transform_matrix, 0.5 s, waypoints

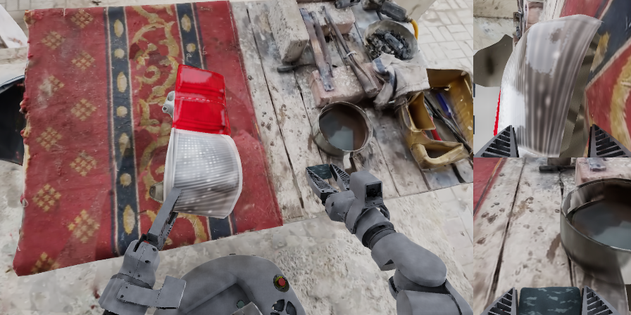R 389 -407 25, 73 -23 -64, -30 -95 -1, 61. L 482 -37 70, 65 -73 -22, -14 16 -98, 73. Base. Camera 323 -41 715, 27 -25 -93, -49 -87 9
right matrix: 0.608 -0.305 0.733 0.389 -0.202 -0.952 -0.229 -0.407 0.768 -0.009 -0.641 0.025; gripper: 0.061
left matrix: -0.751 -0.141 0.645 0.482 -0.660 0.163 -0.733 -0.037 -0.002 -0.976 -0.216 0.070; gripper: 0.073
base: 0.000 0.000 0.000

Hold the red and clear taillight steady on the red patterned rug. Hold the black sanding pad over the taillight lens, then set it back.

right matrix: 0.614 -0.306 0.727 0.386 -0.198 -0.952 -0.233 -0.410 0.764 -0.001 -0.645 0.018; gripper: 0.058
left matrix: -0.751 -0.140 0.645 0.482 -0.660 0.163 -0.734 -0.037 -0.002 -0.977 -0.214 0.070; gripper: 0.069
base: 0.000 0.000 -0.001
